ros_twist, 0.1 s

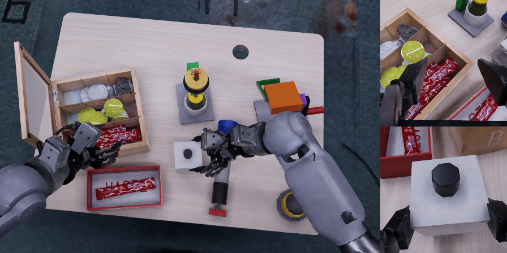R 415 15 62, -8 70 -71, 99 13 2, 70. L 424 203 192, 61 -35 -71, -50 -86 -1, 59. Camera 169 -5 1165, 29 3 -96, 9 -100 0

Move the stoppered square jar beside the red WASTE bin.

right_twist: {linear: {x: 0.004, y: 0.000, z: -0.032}, angular: {x: 0.01, y: 0.02, z: 0.01}}
right_gripper: {position: 0.029}
left_twist: {linear: {x: 0.000, y: 0.000, z: 0.000}, angular: {x: 0.00, y: 0.00, z: 0.00}}
left_gripper: {position: 0.060}
